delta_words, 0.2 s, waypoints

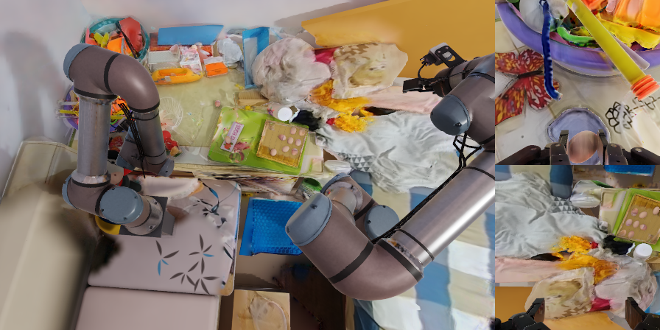R 520 697 494, -1 89 46, -100 -3 4, 88. L -534 1235 591, -39 86 32, 59 -3 80, 34. Camera 1295, 1 94 34, 100 -1 0

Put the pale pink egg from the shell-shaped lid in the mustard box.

R open 1 L right 35 up 72 near 15 tipaway 0 close 34
